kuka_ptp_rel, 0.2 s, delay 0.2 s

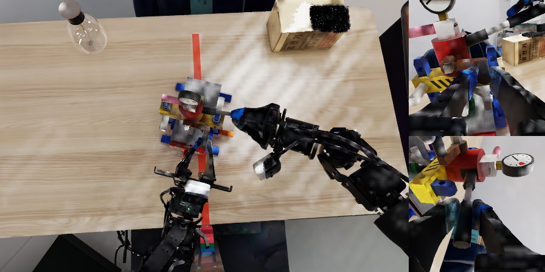R joints 24 54 -51 87 -40 -6 35, 312 -71 205, 43 86 -28, 22 20 95, 13. L joints 11 -5 37 71 1 26 -42, 273 -9 163, 93 -31 18, -28 -94 -18, 12. Camera 154 1 750, 22 -2 -98, -5 -100 1

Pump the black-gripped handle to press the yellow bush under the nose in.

R: PTP_REL {A1 5.74, A2 -0.69, A3 -0.26, A4 4.49, A5 -0.93, A6 12.70, A7 -1.92}
R: GRIP(0.0)
L: PTP_REL {A1 0.15, A2 -0.16, A3 0.05, A4 0.20, A5 0.17, A6 -0.15, A7 0.93}
L: GRIP(0.0)
